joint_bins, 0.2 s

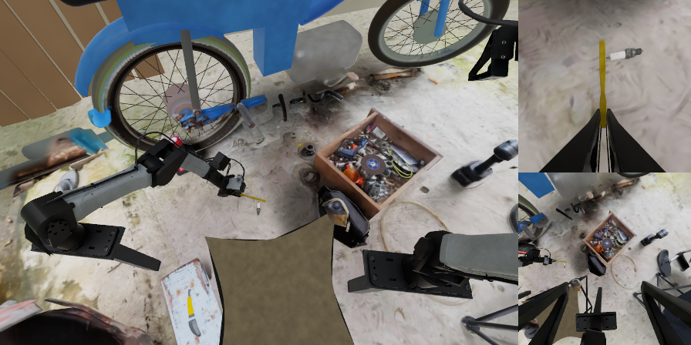R joints -14 77 98 -84 -5 -11, 272 -450 758, 46 -2 -89, -3 -100 1, 98. L joints -30 209 139 -6 35 63, 340 95 30, -10 -59 -80, -99 14 2, 10. Camera -95 -92 1032, 48 9 -87, 10 -99 -4

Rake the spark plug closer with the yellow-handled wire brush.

128 128 128 128 128 128 255 128 127 127 116 132 149 0
